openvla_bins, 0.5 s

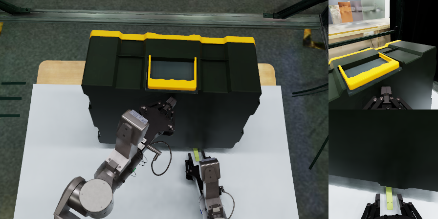R 96 140 982, -16 -64 75, 99 -14 9, 32. L 17 -17 740, 59 -70 41, 80 56 -20, 0. Camera 978, 3 -36 -93

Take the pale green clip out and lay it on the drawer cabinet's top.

126 127 131 128 128 128 63 128 128 128 128 128 128 1
